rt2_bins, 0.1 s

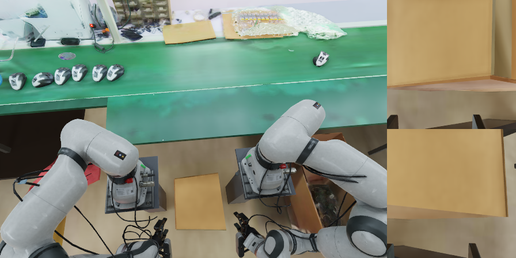R -228 -194 -264, 65 33 -68, 72 1 69, 72. L -222 184 -267, 64 -35 -68, -73 2 -69, 72. Camera -259 38 965, 43 -4 -90, -9 -100 0

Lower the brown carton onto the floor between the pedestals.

1 128 128 128 128 128 128 51 128 128 128 128 128 128 50
